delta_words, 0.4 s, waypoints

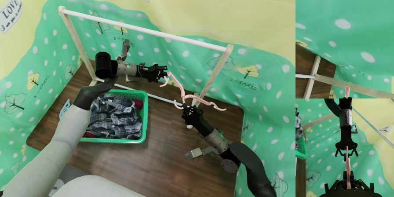R 142 597 288, -66 -18 73, 38 -92 11, 5. L 71 583 433, 91 40 14, 38 -92 11, 4. Camera 844, 0 88 48, 100 0 0

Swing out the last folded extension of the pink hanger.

R right 0 tipaway 0 close 5 L away 1 tipaway 0 close 2
